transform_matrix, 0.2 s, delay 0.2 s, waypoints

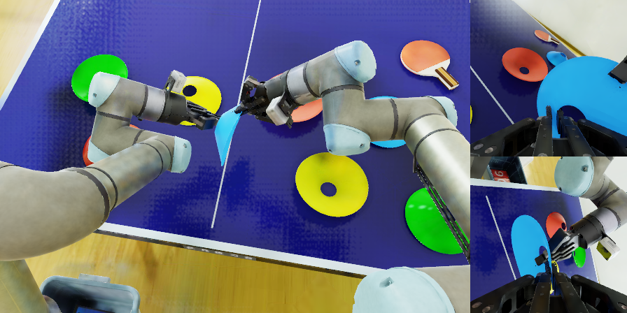R 524 37 259, 16 69 -70, 39 61 69, 3. L 553 92 167, 12 -80 -58, -78 -44 45, 10. Camera -3 24 1023, 47 3 -88, 1 -100 -3
right matrix: -0.908 0.387 0.161 0.524 0.383 0.610 0.694 0.037 0.170 0.692 -0.702 0.259; gripper: 0.003
left matrix: 0.617 -0.778 0.123 0.553 -0.400 -0.444 -0.802 0.092 0.678 0.446 -0.585 0.167; gripper: 0.010

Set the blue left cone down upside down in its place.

right matrix: -0.911 0.377 0.166 0.524 0.380 0.614 0.692 0.037 0.159 0.694 -0.703 0.259; gripper: 0.030
left matrix: 0.615 -0.754 0.233 0.552 -0.399 -0.552 -0.732 0.091 0.681 0.357 -0.640 0.167; gripper: 0.000
